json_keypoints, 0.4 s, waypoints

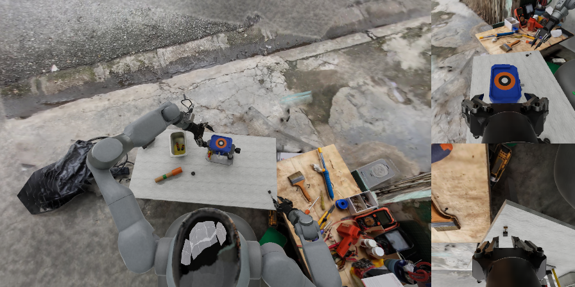R 298 -343 281, 56 26 -79, -42 91 0, 29. L 550 39 455, -7 -67 -74, -99 11 -1, 96. Camera 61 -6 1553, 39 2 -92, 8 -100 1
{"right": {"points": [230.7, -374.1, 375.8, 308.5, -365.4, 281.5, 287.6, -320.5, 281.4]}, "left": {"points": [557.9, 119.7, 543.0, 492.1, 45.3, 454.1, 607.5, 32.2, 455.4]}}

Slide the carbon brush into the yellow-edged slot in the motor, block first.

{"right": {"points": [244.7, -364.8, 337.2, 321.9, -355.5, 242.7, 301.5, -311.6, 242.7]}, "left": {"points": [551.3, 94.8, 515.3, 485.5, 20.7, 426.1, 601.3, 6.7, 428.5]}}
